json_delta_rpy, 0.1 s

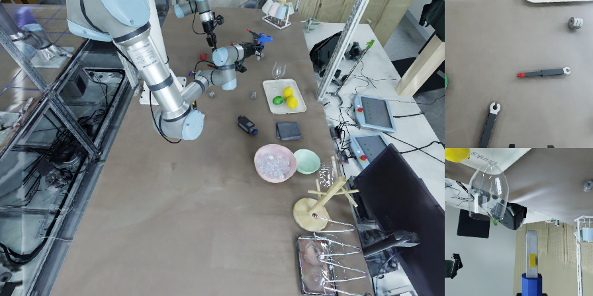R 580 23 312, 68 70 -23, -72 69 -4, 20. L 311 231 159, 26 -35 -90, -17 -93 31, 35. Camera 439 -1150 1009, -3 58 -82, 100 6 0

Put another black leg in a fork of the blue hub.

{"right": {"grip": 0.00}, "left": {"position": {"x": -5.5, "y": 7.1, "z": -9.9}, "rotation": {"roll": 3.8, "pitch": -0.5, "yaw": -3.2}}}
